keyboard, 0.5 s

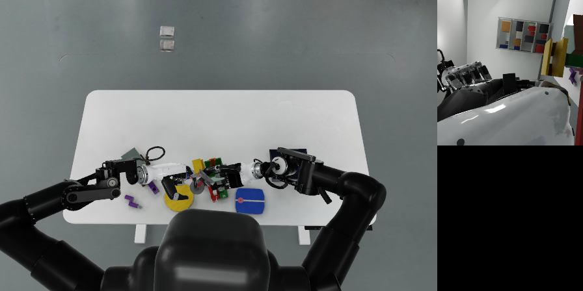R -58 998 340, -98 -10 14, -8 99 12, 15, tips -19 119 200, -20 161 220, -32 110 174, -53 115 167, -72 125 156. L -101 927 249, 68 47 -56, 50 27 82, 38, tips 30 111 190, 32 184 200, 39 126 149, 60 131 142, 82 135 135. Camera 1221, -2 92 40, 100 2 0

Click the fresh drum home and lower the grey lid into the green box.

R> x15 L> d3 f1 z5 thumb 0 -1 0
